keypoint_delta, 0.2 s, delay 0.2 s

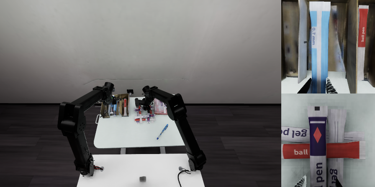R 9 837 523, -32 95 -4, -10 1 100, 34. L -246 726 506, -4 95 32, 100 1 9, 17. Camera 863, -2 77 64, 100 3 0

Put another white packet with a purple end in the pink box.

R501503500499500501500501492 L500500500486500499514500501
